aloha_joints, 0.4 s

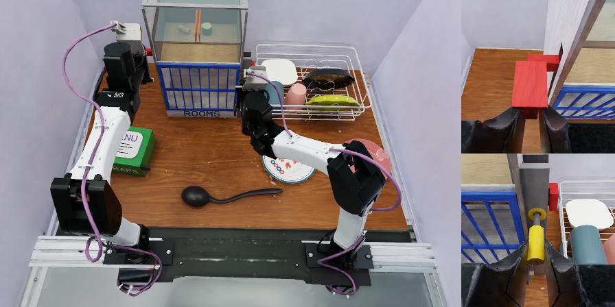R joints 44 109 74 35 41 1, 465 -6 238, 100 5 0, 5 -100 -1, 16. L joints -2 85 77 -7 -3 0, 473 304 299, 97 3 -26, 3 -100 0, 12. Camera -168 68 934, 49 -3 -87, 1 -100 5
[-0.043, 1.484, 1.351, -0.128, -0.060, 0.001, 0.14, 0.774, 1.896, 1.283, 0.607, 0.719, 0.017, 0.18]

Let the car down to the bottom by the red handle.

[-0.039, 1.451, 1.100, 0.175, -0.058, 0.005, 0.00, 0.798, 1.877, 1.254, 0.620, 0.760, 0.018, 0.00]
